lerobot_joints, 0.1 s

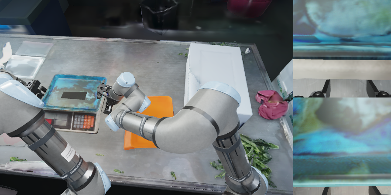R joints -40 -127 -93 -26 107 -32, 527 241 79, 3 50 -87, 100 -8 -1, 59. L joints -42 -125 -82 -88 72 145, 549 584 79, -4 -51 -86, -100 7 0, 58. Camera 2 -32 956, 56 4 -83, 3 -100 -3
{"right_j1.pos": -39.9, "right_j2.pos": -127.0, "right_j3.pos": -92.5, "right_j4.pos": -25.8, "right_j5.pos": 107.2, "right_j6.pos": -31.9, "right_grip.pos": 67, "left_j1.pos": -42.2, "left_j2.pos": -124.8, "left_j3.pos": -82.0, "left_j4.pos": -87.9, "left_j5.pos": 71.7, "left_j6.pos": 145.3, "left_grip.pos": 66}

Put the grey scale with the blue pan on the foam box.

{"right_j1.pos": -41.5, "right_j2.pos": -125.0, "right_j3.pos": -93.1, "right_j4.pos": -26.7, "right_j5.pos": 108.3, "right_j6.pos": -33.6, "right_grip.pos": 67, "left_j1.pos": -44.2, "left_j2.pos": -123.6, "left_j3.pos": -82.3, "left_j4.pos": -89.0, "left_j5.pos": 70.6, "left_j6.pos": 143.7, "left_grip.pos": 67}
